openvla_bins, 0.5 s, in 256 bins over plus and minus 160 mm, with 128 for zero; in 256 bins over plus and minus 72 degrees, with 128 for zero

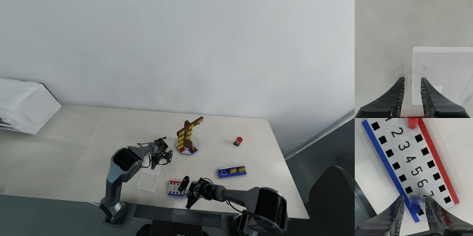R 78 426 794, -21 52 83, 53 -65 54, 32. L -148 276 924, -27 58 77, -20 75 -63, 26. Camera 917, 2 -63 -78

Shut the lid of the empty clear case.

133 117 109 128 128 129 82 128 128 128 128 128 128 67
